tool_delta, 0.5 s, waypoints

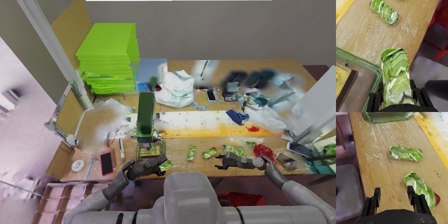R 331 1041 408, -75 59 29, 23 -17 96, 51. L -35 1042 363, 54 77 34, 53 1 -85, 48. Camera 1173, 0 78 62, 100 0 0

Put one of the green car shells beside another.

R500500500500500500501 L553511588526509470489
